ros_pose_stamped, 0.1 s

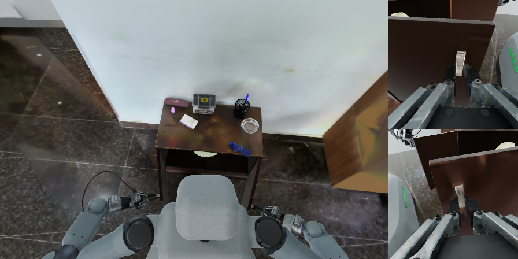R 161 -268 -76, 45 83 -35, 88 -48 -2, 11. L 210 238 -75, 28 -90 -34, -95 -30 1, 12. Camera -95 28 1207, 49 1 -87, 1 -100 -1
right_pose: {position: {x: 0.1611, y: -0.2682, z: -0.0764}, orientation: {x: -0.709, y: -0.413, z: -0.488, w: 0.298}}
right_gripper: {position: 0.0113}
left_pose: {position: {x: 0.2101, y: 0.2379, z: -0.0746}, orientation: {x: 0.662, y: -0.481, z: 0.462, w: 0.342}}
left_gripper: {position: 0.0124}

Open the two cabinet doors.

right_pose: {position: {x: 0.1550, y: -0.3073, z: -0.0780}, orientation: {x: -0.701, y: -0.446, z: -0.466, w: 0.305}}
right_gripper: {position: 0.0005}
left_pose: {position: {x: 0.2122, y: 0.2769, z: -0.0764}, orientation: {x: 0.653, y: -0.510, z: 0.442, w: 0.345}}
left_gripper: {position: 0.0004}
